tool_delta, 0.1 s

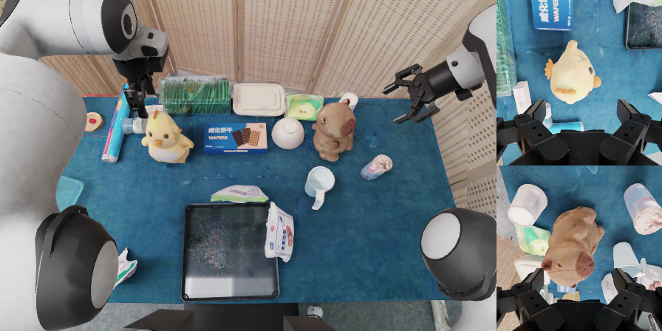R 405 641 417, -57 82 -6, 15 4 -99, 85. L -260 615 402, -1 97 -26, 1 -26 -97, 85. Camera 873, 1 94 35, 100 -1 0

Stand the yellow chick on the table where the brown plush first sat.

done
